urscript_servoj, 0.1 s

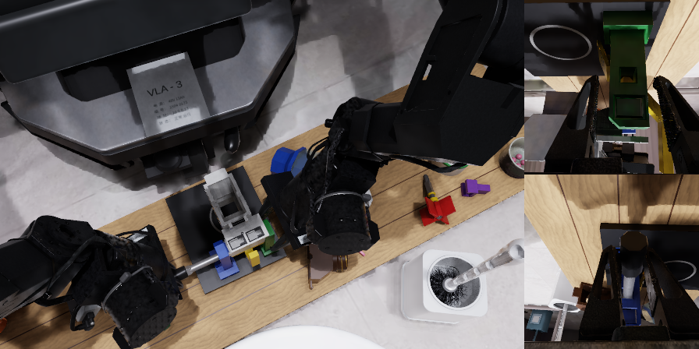R joints 34 123 -59 -23 -10 107, 281 -76 209, 5 28 -96, -99 -9 -8, 17. L joints -29 123 -50 -38 -8 -115, 267 73 214, 5 -50 -87, 100 8 2, 42. Camera 427 4 912, -33 12 -94, 34 94 0
servoj([0.5893, 2.1421, -1.0355, -0.3974, -0.1805, 1.8593]) # right
rq_move(213) # right
servoj([-0.5128, 2.1455, -0.8664, -0.6629, -0.1343, -2.0147]) # left
rq_move(149) # left

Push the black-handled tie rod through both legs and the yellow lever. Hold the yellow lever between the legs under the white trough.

rq_move(255) # right
servoj([-0.5200, 2.1720, -0.8894, -0.6690, -0.1314, -2.0124]) # left
rq_move(151) # left
